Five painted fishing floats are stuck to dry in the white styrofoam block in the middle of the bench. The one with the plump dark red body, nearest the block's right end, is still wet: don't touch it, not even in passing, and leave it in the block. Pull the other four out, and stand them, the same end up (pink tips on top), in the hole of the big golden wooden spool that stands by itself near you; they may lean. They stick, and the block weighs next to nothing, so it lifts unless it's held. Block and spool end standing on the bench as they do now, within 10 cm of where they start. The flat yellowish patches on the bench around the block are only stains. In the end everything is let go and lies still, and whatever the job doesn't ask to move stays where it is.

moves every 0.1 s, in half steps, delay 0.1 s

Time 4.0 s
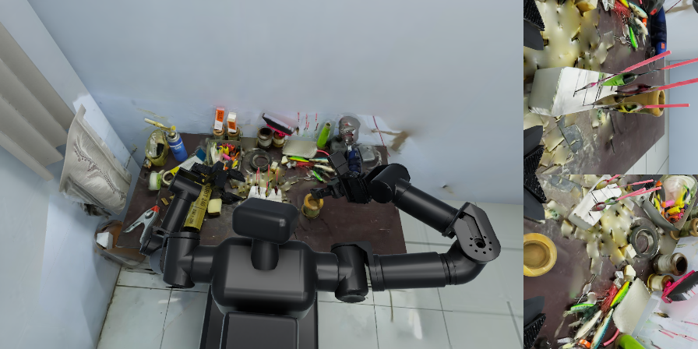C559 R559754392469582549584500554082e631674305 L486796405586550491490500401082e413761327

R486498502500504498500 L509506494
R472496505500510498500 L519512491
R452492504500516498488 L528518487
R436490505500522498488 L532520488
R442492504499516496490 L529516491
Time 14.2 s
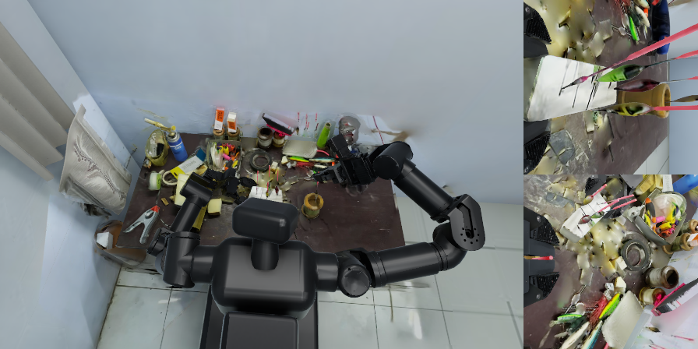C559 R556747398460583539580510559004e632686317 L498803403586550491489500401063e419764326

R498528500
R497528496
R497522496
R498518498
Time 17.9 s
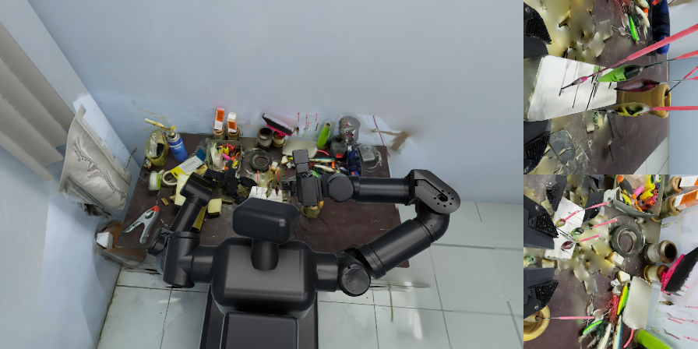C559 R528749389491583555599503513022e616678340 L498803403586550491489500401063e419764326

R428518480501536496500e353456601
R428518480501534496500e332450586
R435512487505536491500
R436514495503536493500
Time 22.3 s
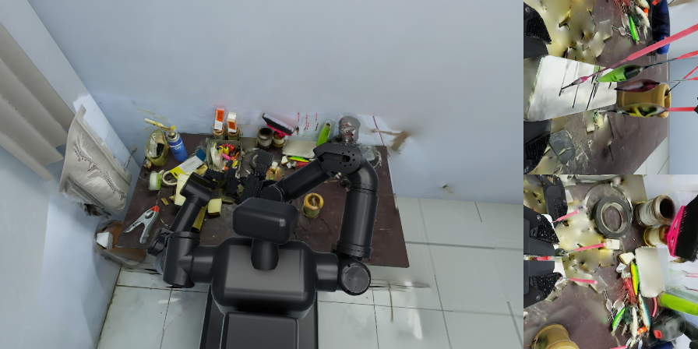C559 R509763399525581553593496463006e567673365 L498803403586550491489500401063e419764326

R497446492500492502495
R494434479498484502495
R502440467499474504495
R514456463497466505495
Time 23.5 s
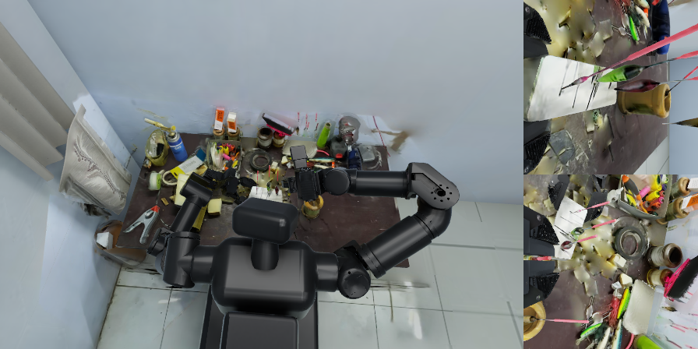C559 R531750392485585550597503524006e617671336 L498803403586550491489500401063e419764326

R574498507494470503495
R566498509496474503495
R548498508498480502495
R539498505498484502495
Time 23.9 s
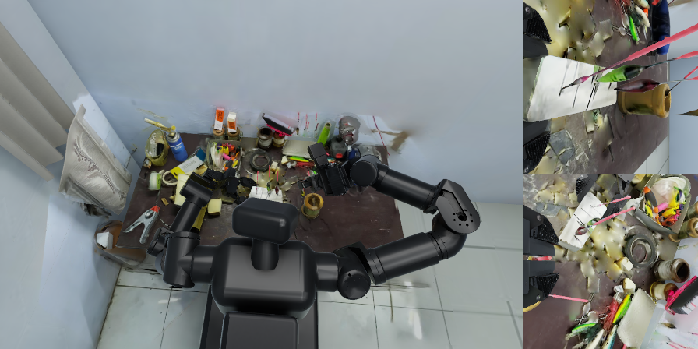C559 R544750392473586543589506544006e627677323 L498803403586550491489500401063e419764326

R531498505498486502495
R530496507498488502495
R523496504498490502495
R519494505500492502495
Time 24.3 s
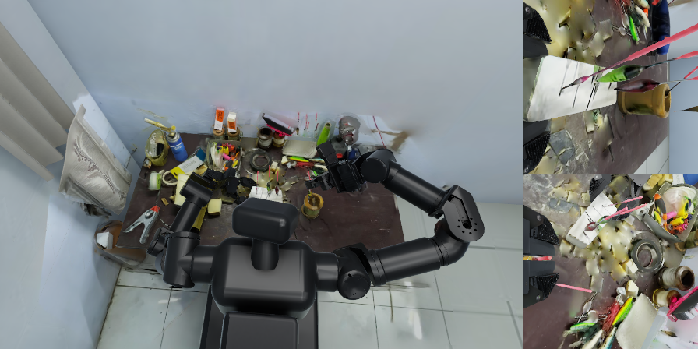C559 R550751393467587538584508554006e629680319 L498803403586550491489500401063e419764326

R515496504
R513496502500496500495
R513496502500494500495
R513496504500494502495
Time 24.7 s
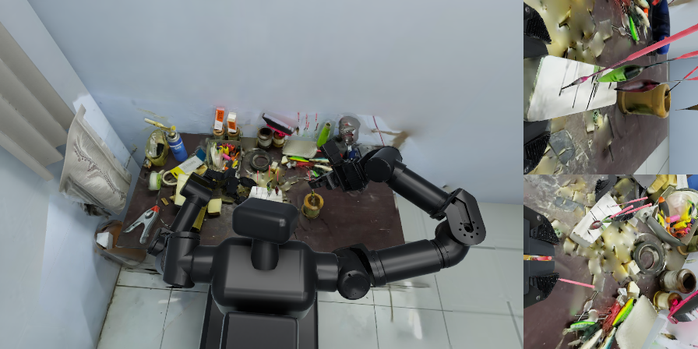C559 R553751393465587536581509557006e630681318 L498803403586550491489500401063e419764326

R513496504500494502495
R509498503
R504498501
hold
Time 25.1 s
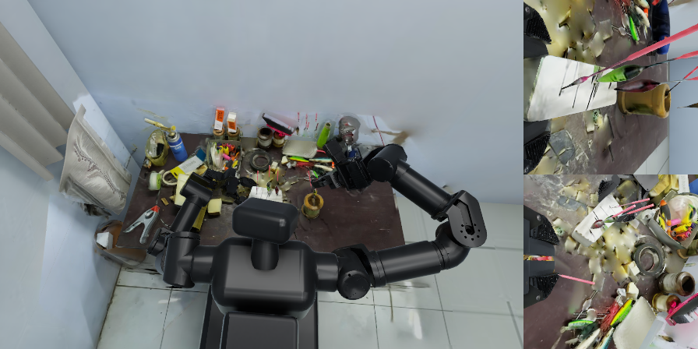C559 R554750393463586535579509560006e631681317 L498803403586550491489500401063e419764326

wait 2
R500504502
R500512502
R500526500
R499540496
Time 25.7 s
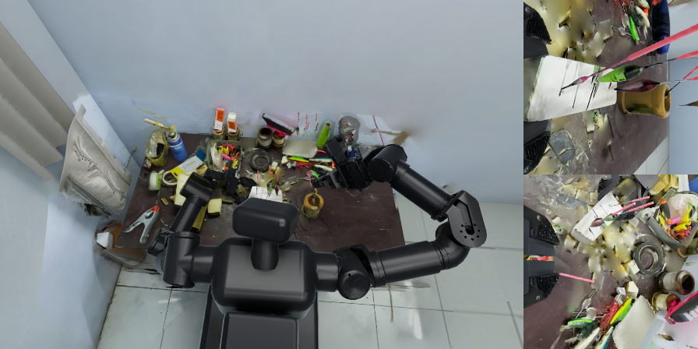C559 R555751394464586536580509560006e631682317 L498803403586550491489500401063e419764326

R499550492
R497550492
R497538494
R497530494
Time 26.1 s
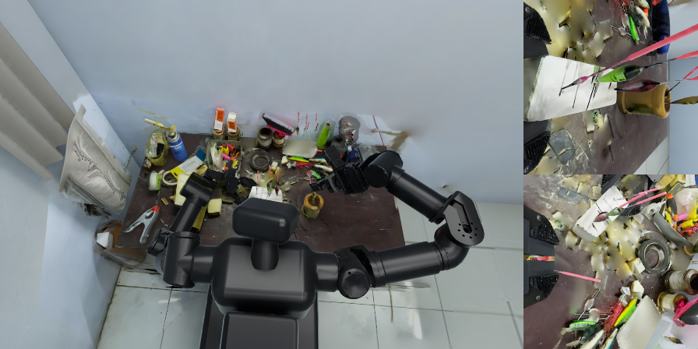C559 R555759394464586536580509560006e631684317 L498803403586550491489500401063e419764326

R499526496
R499526494
R497522494
R497518494
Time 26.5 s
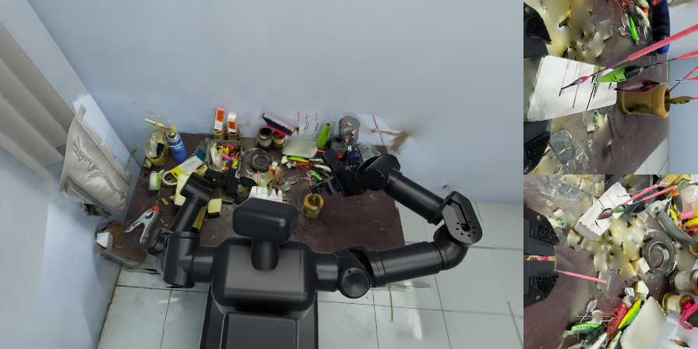C559 R555764394464586536580509560006e631686318 L498803403586550491489500401063e419764326

R497514496
R497514496
R499514496
R499516494
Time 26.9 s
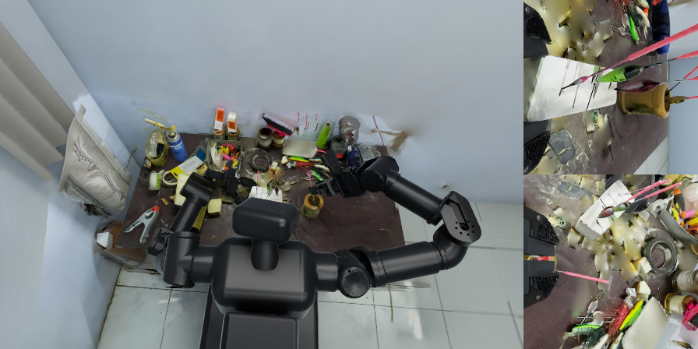C559 R555766394464586536580509560006e631687318 L498803403586550491489500401063e419764326

R497510496
R497506496
R497504496
R497504496
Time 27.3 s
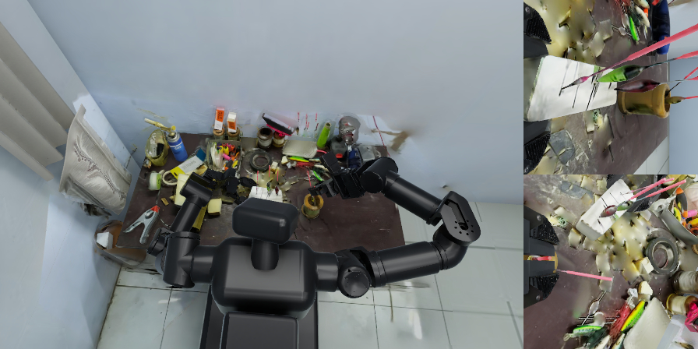C559 R555768393463586535580509560006e632687318 L498803403586550491489500401063e419764326

R499502496
R500502498
hold
hold
hold
R499502496
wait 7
R500500502500500500518
R500500502500500500518
R500500500500500500515
R500500500500500500507
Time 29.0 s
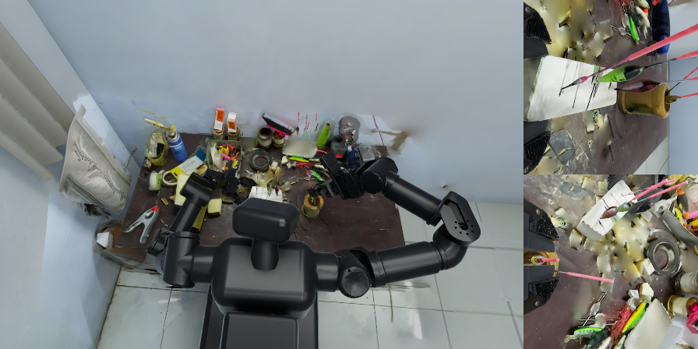C559 R555768393463586535579509560018e632687318 L498803403586550491489500401063e419764326

hold
hold
hold
hold
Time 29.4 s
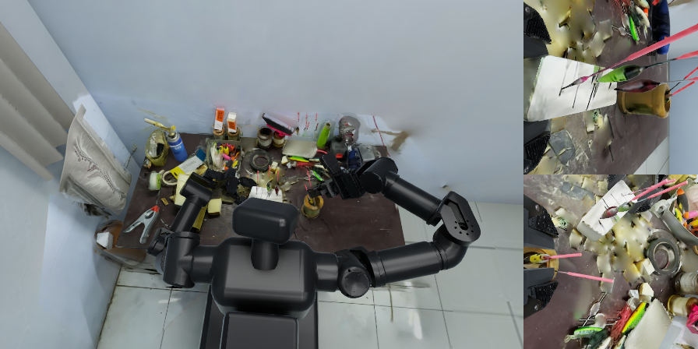C559 R555768393463586535579509560022e632687318 L498803403586550491489500401063e419764326

R495486495
R492474487
R481446483500498500500
R472424479500496498500
R453416500497490494500
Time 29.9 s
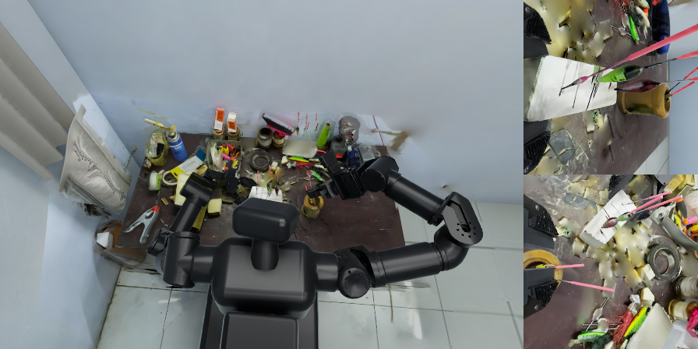C559 R552762389463587533579511560022e630684319 L498803403586550491489500401063e419764326

R440422517493484493500
R431428536488480492500
R425432546486480490500
R431442549488482490500
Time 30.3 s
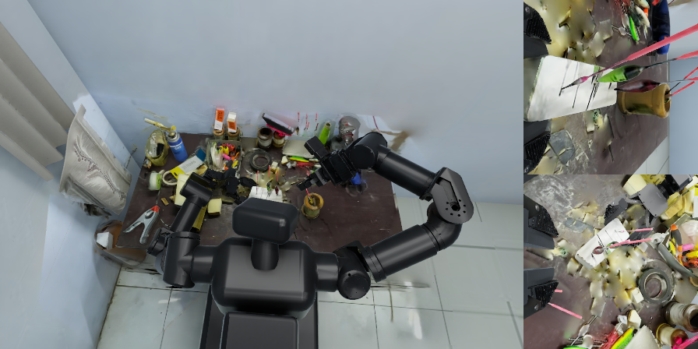C559 R540748391464591521572513568022e620670331 L498803403586550491489500401063e419764326

R441452545491486493500
R450462537491490495500
R446476542491490495500
R443488548493490495500
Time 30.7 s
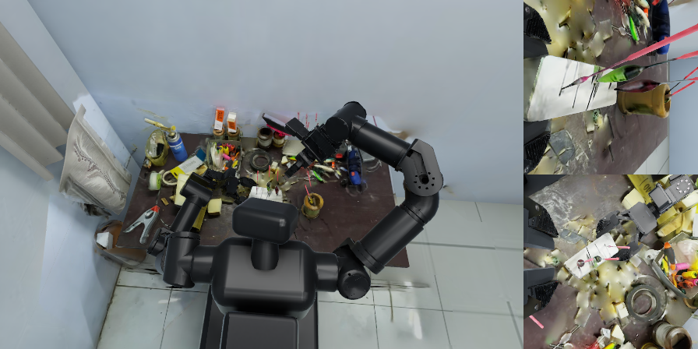C559 R528739398468594510565515574022e601660345 L498803403586550491489500401063e419764326

R445494546493492497500
R447500546494494499500e417492535
R446506550496496499500e412496534
R454512549497496496500
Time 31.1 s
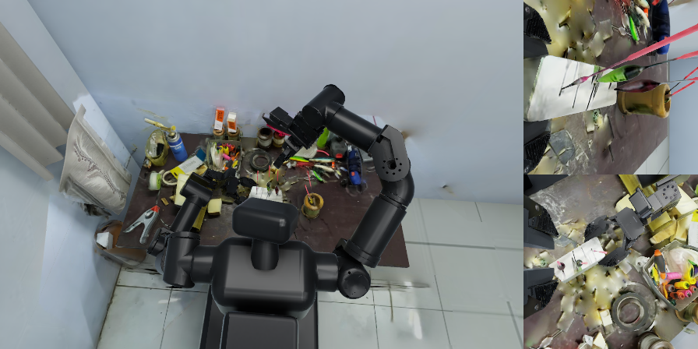C559 R517739407470595503561517578022e585659354 L498803403586550491489500401063e419764326

R460532537496496499500
R465550522
R475540510496498501500
R490536502e489512508
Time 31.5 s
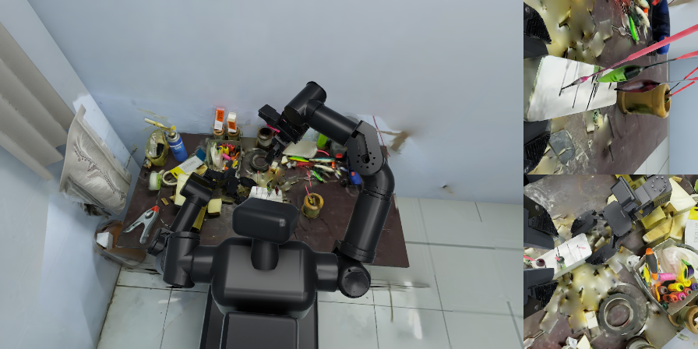C559 R510745413471596500559518579022e573662359 L498803403586550491489500401063e419764326

R495536497
R501540492
R500534490
R499526492
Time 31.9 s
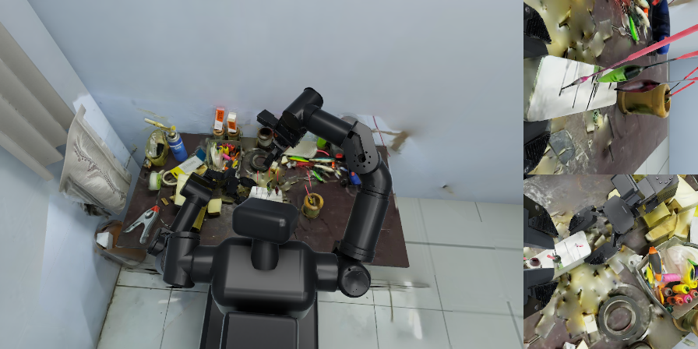C559 R509752413471596500559518579022e573665361 L498803403586550491489500401063e419764326

R499520494
R497516496
R499516496
R499516496
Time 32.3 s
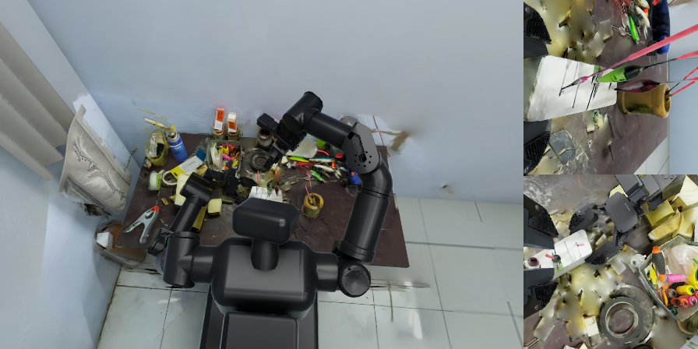C559 R509755412471596500559518579022e574666361 L498803403586550491489500401063e419764326

R499514496
R497514496
R497510496e507516505
R499506496e507514505
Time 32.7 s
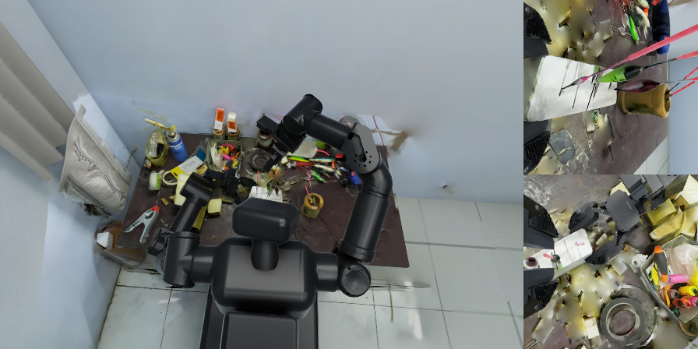C559 R509758412471596500559518579022e574667362 L498803403586550491489500401063e419764326

R495500497
R496498501
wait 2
R495498497
R493498493
R495498495500500500477
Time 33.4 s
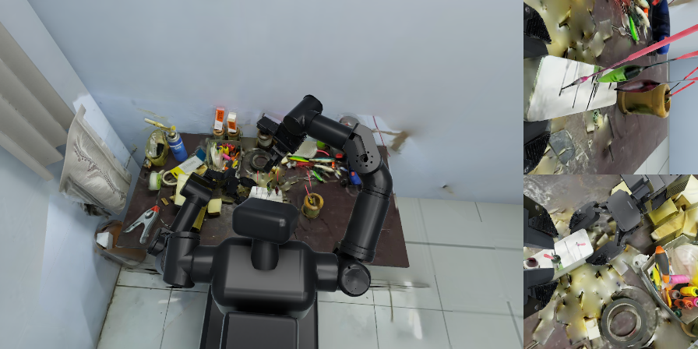C559 R509758411471596499559518579022e575669362 L498803403586550491489500401063e419764326

R498498498500500500477
R498498500502500500484
hold
hold
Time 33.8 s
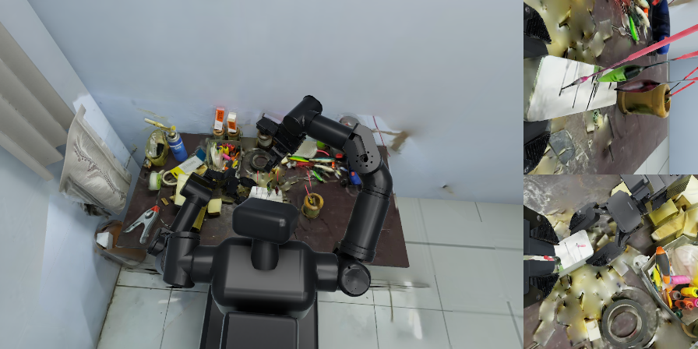C559 R509758411471596500559518579005e575669362 L498803403586550491489500401063e419764326

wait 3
R498496500
R498492500
R498488500
R498484500
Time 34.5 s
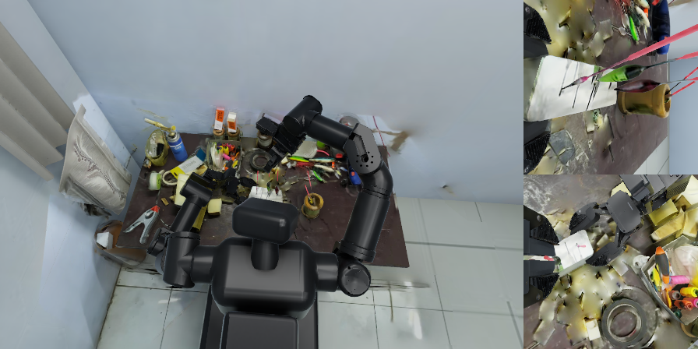C559 R509758411471596500559518579005e575668362 L498803403586550491489500401063e419764326

R498480500
R500478500
R500486500
R498494500
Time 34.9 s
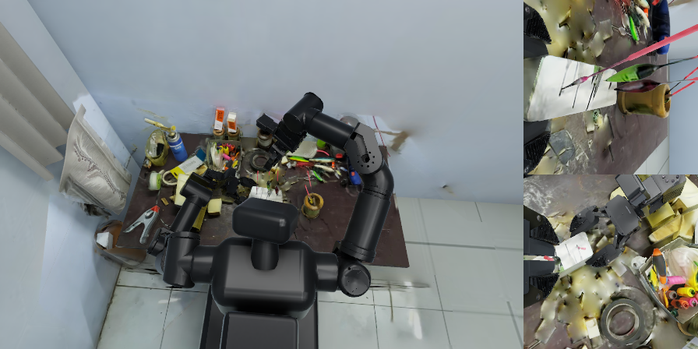C559 R509754411471596500559518579005e575667361 L498803403586550491489500401063e419764326

hold
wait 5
R500486500
R500472500
R493454481500498500496
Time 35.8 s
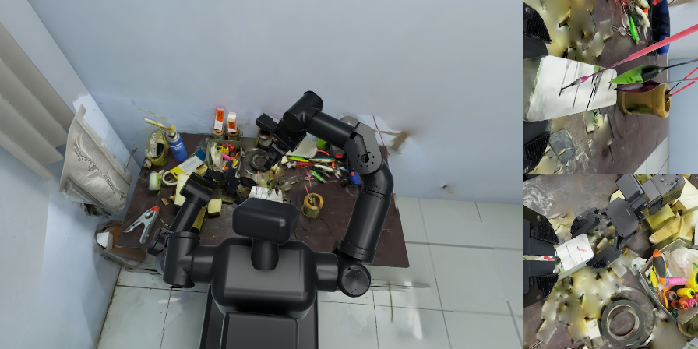C559 R509752410471596500559518579005e575665361 L498803403586550491489500401063e419764326

R489446459500496500496
R490458441502492500496
R497472434502492500496
R499484437500494500496
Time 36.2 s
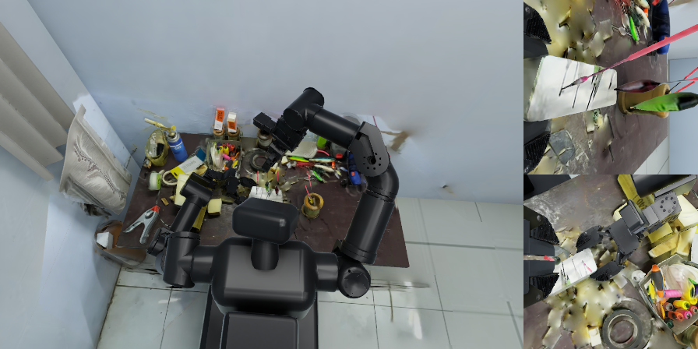C559 R507744402471596499557518580005e577660357 L498803403586550491489500401063e419764326

R529488456502492500496
R558492470502488500496
R551496479500490500496e545490476
R546498486500490502496e539492477
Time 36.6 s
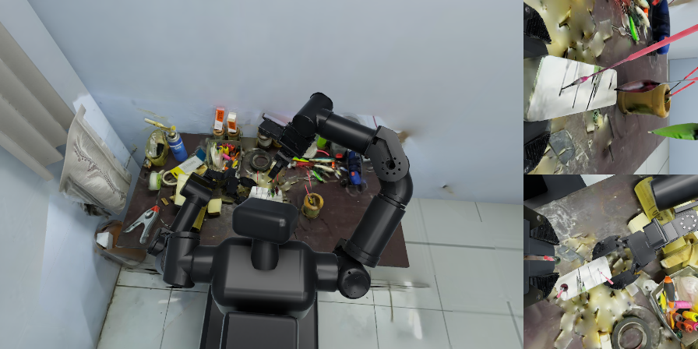C559 R513741394471596498552517584005e586658353 L498803403586550491489500401063e419764326

R564500497502490500496
R579502500500492500496
R546502494498494500496
R546504494498494500496
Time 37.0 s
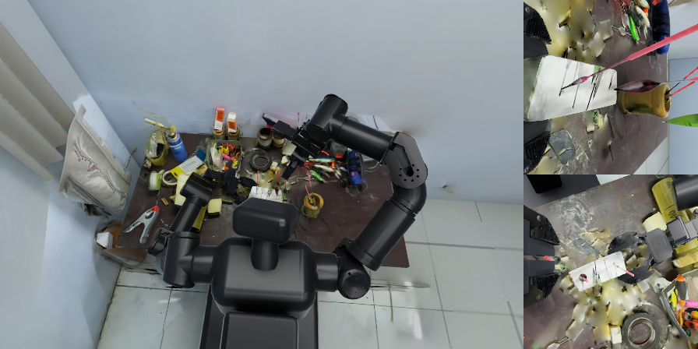C559 R525741394471596497546516587005e595658348 L498803403586550491489500401063e419764326

R560502496500490500496e540500473
R575502497500490500496e548502463
R550502495500492500496
R550504495500494500496
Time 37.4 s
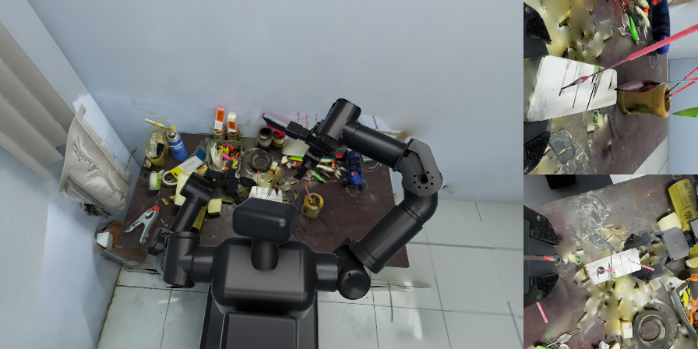C559 R537741394472596495541516590005e603660343 L498803403586550491489500401063e419764326

R562504497500490500496
R577504499500490500496
R550504493498494500496
R546512494498494500496
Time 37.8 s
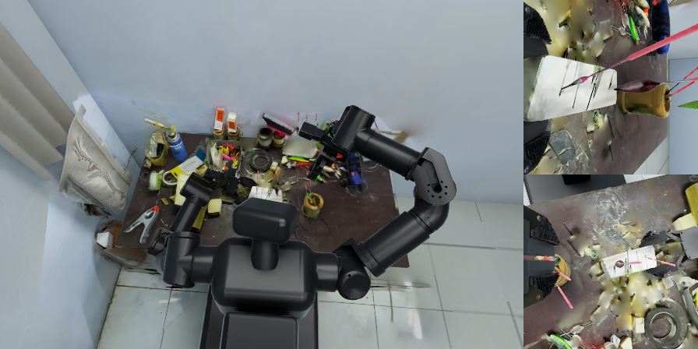C559 R549741394472596494535516592005e611662338 L498803403586550491489500401063e419764326

R559520498500490500496
R544520498
R517536493
R505546495
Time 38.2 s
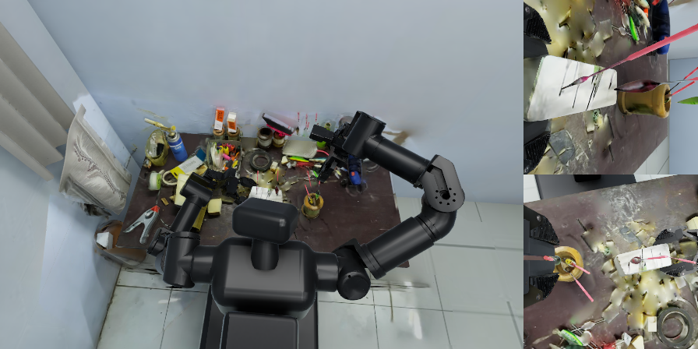C559 R558744394472596493531516594005e615665334 L498803403586550491489500401063e419764326

R507542493
R503536495
R502534498
R501536496
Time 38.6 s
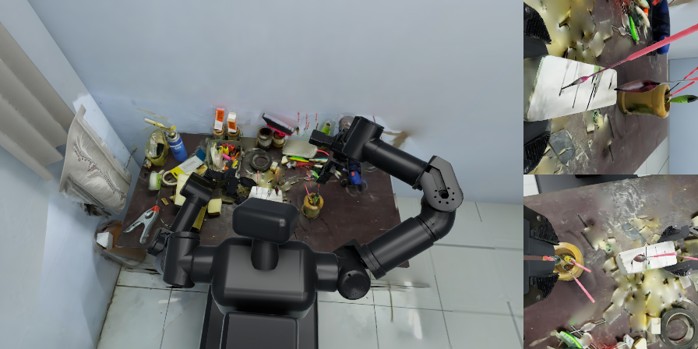C559 R558751394472596493531516594005e616668335 L498803403586550491489500401063e419764326

R501530496
R499524496
R499518496
R499516496
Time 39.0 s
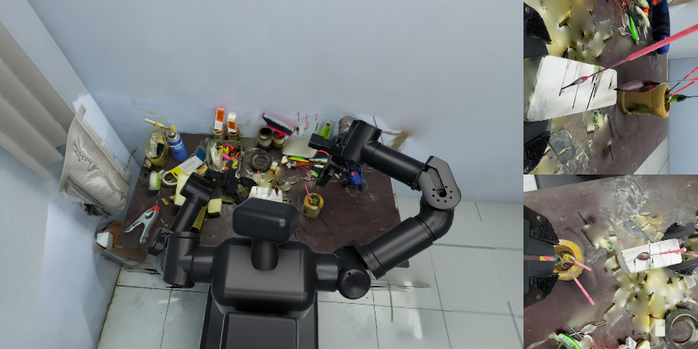C559 R558755394473596493531516594005e617670336 L498803403586550491489500401063e419764326

R501516496
R501518496
R501518496
R501514496
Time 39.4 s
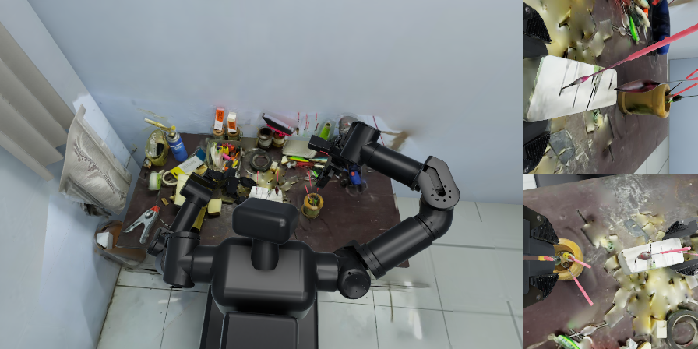C559 R558758394472596493531516594005e617670336 L498803403586550491489500401063e419764326

R501510496
R499506496
R499506496
R499504496
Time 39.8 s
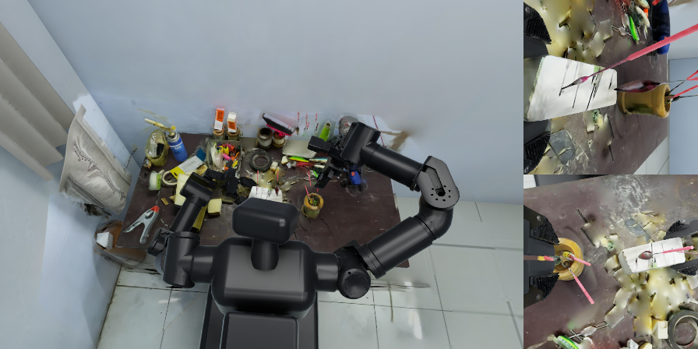C559 R558758394472596493531516594005e617671336 L498803403586550491489500401063e419764326

R502504498
R502504498
R502504498
R499504496
R499504496
R500504498
R502504498
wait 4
R500502498500498500519
R500502498500498500519
R500500498500500500515
R500500500500500500507
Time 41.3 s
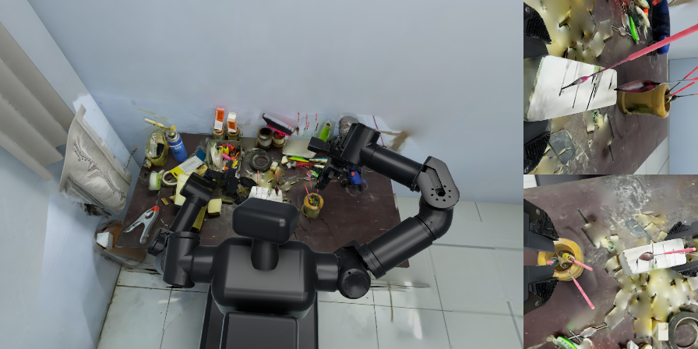C559 R558759393472596493530516594018e617671336 L498803403586550491489500401063e419764326

hold
hold
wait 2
R497486492
R491470485
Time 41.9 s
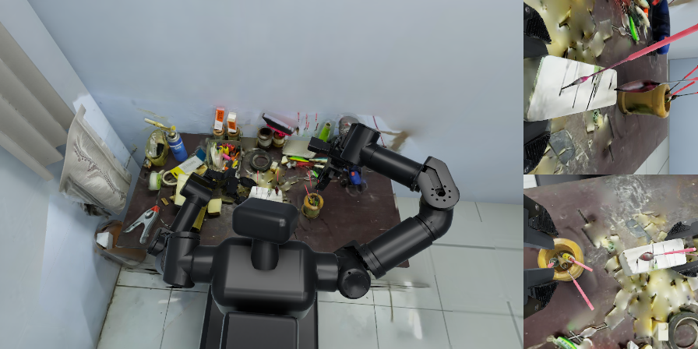C559 R558759393473596492530516594022e617671336 L498803403586550491489500401063e419764326

R480446477502504500500
R471432475504508501500
R459448487508518501500
R451472498510526498500
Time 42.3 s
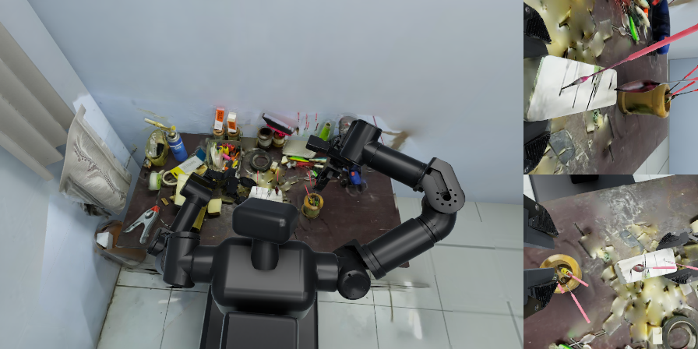C559 R554750388471596494536516592022e617667334 L498803403586550491489500401063e419764326

R446492507510532498500
R446502514510536500500
R448508515510538498500
R448508515508538499500
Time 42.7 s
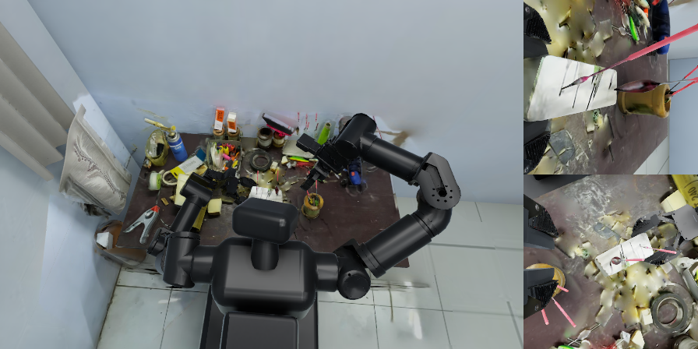C559 R542749389472596508557510582022e613664337 L498803403586550491489500401063e419764326

R450508515510538498500
R449508513510538498500
R448512507510536498500
R448512507510536498500
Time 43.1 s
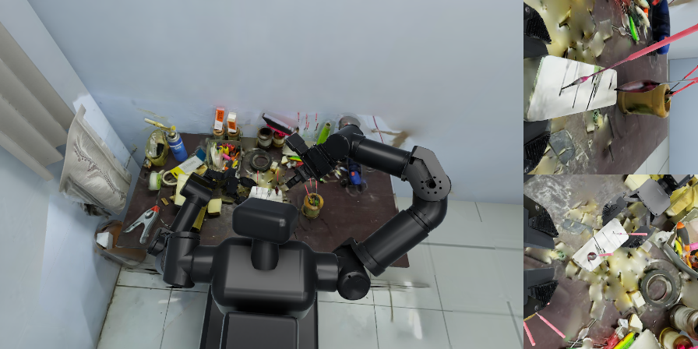C559 R531750392476595521578506563022e607660340 L498803403586550491489500401063e419764326

R446512505508536499500e456472516
R446510505508536497500e451474521
R446508505510536496500
R444510504510536498500
